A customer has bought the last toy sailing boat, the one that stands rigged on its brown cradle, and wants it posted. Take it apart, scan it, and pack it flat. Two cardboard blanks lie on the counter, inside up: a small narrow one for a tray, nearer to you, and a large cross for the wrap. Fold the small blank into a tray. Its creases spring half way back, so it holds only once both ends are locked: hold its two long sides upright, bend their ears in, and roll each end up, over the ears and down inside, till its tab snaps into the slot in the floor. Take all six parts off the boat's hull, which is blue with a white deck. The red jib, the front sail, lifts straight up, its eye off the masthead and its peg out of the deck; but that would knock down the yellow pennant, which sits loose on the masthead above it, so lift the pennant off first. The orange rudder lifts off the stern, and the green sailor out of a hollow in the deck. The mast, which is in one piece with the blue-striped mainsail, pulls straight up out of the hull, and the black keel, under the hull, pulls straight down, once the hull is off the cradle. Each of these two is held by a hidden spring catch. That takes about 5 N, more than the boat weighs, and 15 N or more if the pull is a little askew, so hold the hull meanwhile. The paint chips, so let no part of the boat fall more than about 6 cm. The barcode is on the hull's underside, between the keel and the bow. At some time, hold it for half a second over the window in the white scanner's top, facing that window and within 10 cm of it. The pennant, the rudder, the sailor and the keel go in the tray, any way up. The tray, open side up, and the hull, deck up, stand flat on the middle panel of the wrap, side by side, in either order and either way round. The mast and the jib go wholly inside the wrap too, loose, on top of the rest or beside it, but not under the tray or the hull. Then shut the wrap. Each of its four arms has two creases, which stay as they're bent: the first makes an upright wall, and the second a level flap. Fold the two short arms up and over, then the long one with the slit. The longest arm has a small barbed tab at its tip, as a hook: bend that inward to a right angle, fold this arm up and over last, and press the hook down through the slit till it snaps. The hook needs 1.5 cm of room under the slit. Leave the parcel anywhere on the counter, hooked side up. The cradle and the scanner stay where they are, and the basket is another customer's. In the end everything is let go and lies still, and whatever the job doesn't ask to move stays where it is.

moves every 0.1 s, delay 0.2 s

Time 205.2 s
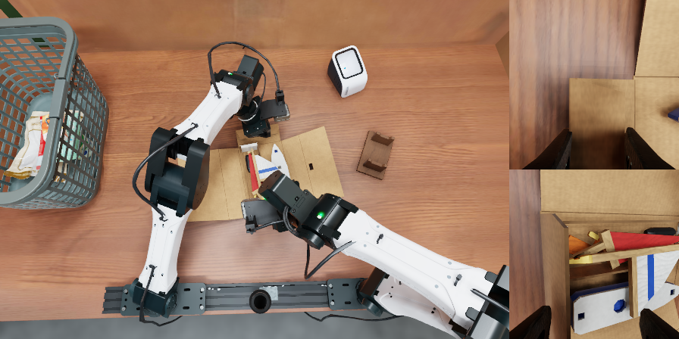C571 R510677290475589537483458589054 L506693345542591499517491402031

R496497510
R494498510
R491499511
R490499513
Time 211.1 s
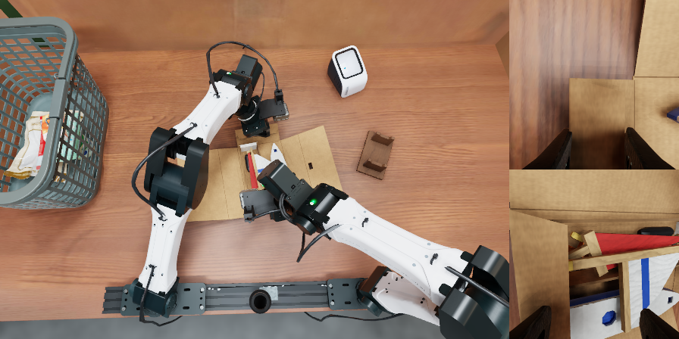C571 R508681296475589538483458589044 L505693345542591499517491402031

R499472510496497511484
R497472514494495518500
R497475512492492522500
R496478510490490525500
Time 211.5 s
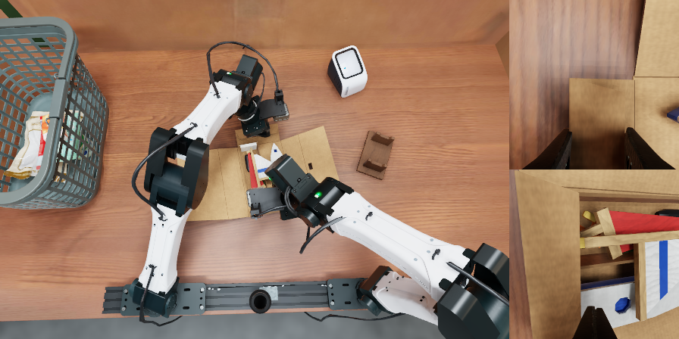C571 R513683296476592530485466593000 L505693345542591499517491402031

R495480508490488526500
R495484506489487526500
R495486506488487525500
R493488506491488524500
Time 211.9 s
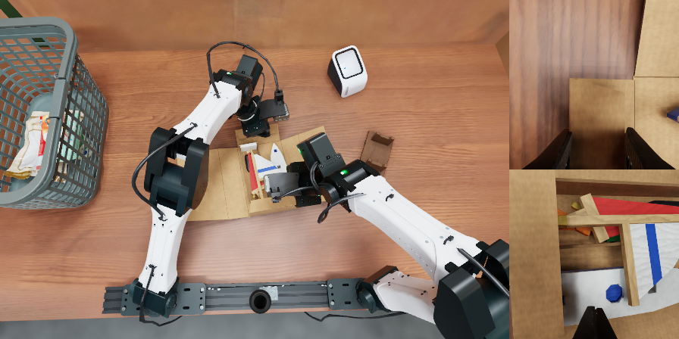C571 R518683299458589516489477597000 L505693345542591499517491402031

R491488509495489523500
R489491507499491517500
R488494508502493512500
R488495508505495508500
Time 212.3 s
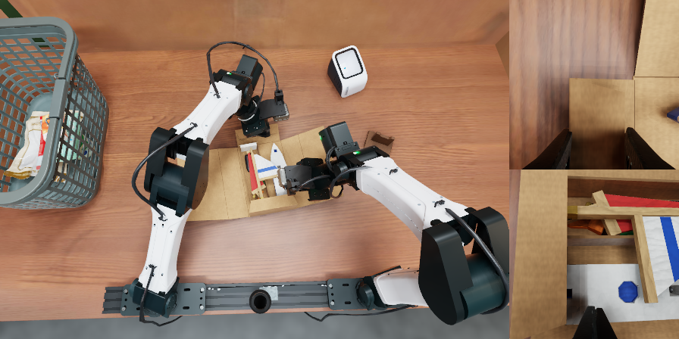C571 R520686299443582501486490598000 L505693345542591499517491402031

R491497509505497506500
R494499505503499504500
R495501502501499503500
R497501501
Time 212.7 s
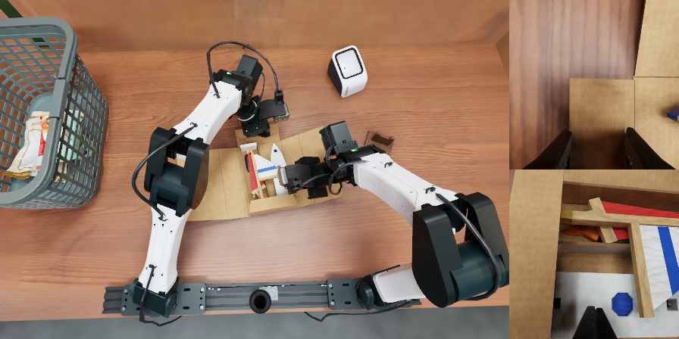C571 R518689301437577498482487598000 L505693345542591499517491402031

R498503501500500500500
R501506499500500498500
R504509498499500496500
R504509498499500495500
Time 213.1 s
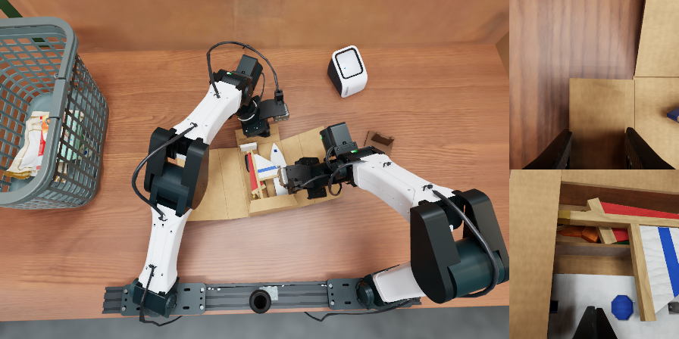C571 R518689301435576498482487597000 L505693345542591499517491402031

R504509498499500495500
R504509498499500495500 L500497499501499501500
R504509499499500495500 L500494497502500501500
R504509498499500495500 L501492494
R504509499499500495500 L501490492503500501500
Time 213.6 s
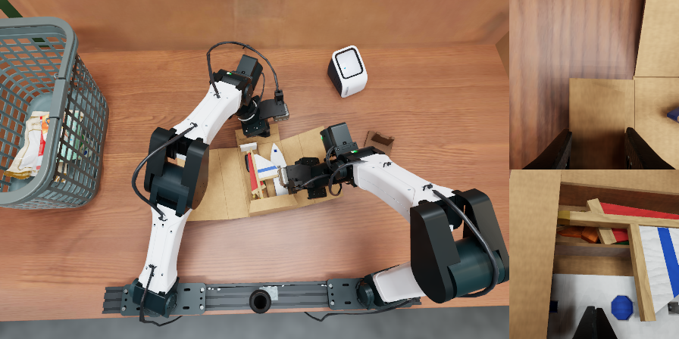C571 R518689301434575499482487598000 L505693345542591499517491402031

R504508499500500495500 L503488490503500500500
R505508499500500495500 L505486489503501500500
R505508499500501494500 L507485487503501499500
R505508500500501494500 L509484486503502498500
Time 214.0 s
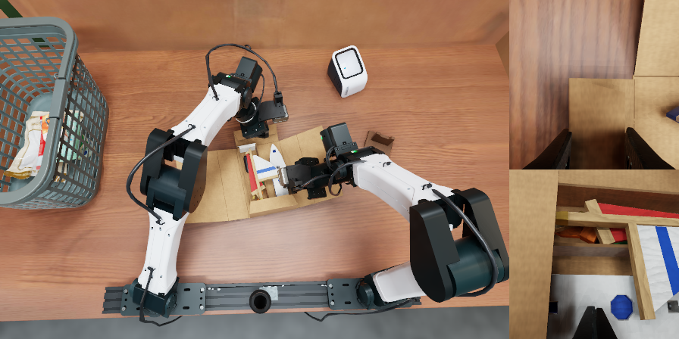C571 R517689301433575498482487598000 L504693344540592503519495402031

R506508500500501494500 L510484484502502498500
R506508500500501494500 L511484482502503497500
R506508500500501494500 L512484481502503497500
R506508501501501494500 L513485480501503497500
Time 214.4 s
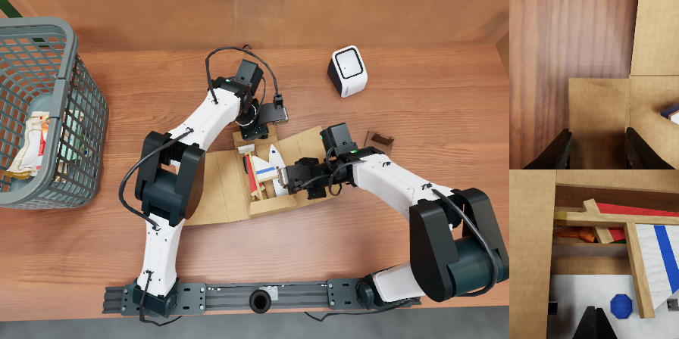C571 R517689301433574498482487598000 L504691343537592507520499402031

R506508501500501494500 L512488480500503497500
R506508500500501494500 L512490480500503496500
R506508501500501494500 L512490479500503496500
R506508501500501494500 L513491477500503496500
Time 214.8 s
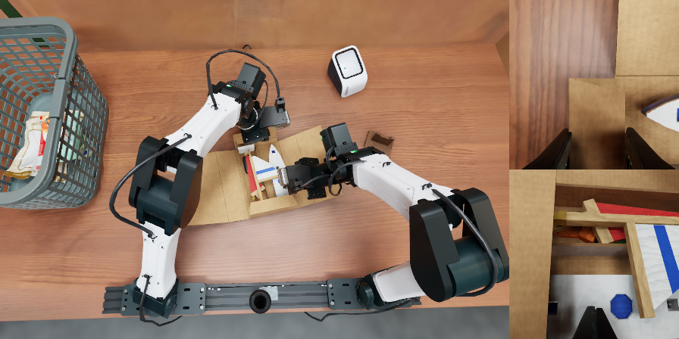C571 R517689301433574498482487598000 L504689340536592511520503402031

R506508501501501494500 L513492480498503496500
R506508501501501494500 L512493482497504496500
R506508500500501494500 L512494485496504495500
R506508501500501494500 L512494485496504495500
